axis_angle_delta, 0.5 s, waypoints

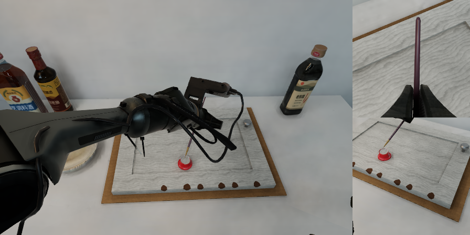R 126 -222 199, 77 45 -45, 51 -86 0, 99. L 424 -41 117, 61 -28 -74, -42 -91 0, 4. Camera 17 15 540, 70 1 -72, -1 -100 -2

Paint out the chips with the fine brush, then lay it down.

right position: 0.0 0.0 0.0; gripper: 10.0
left position: 0.0 -0.1 -1.3; rotation: 0.19 -0.90 -0.40 0.2; gripper: 0.0
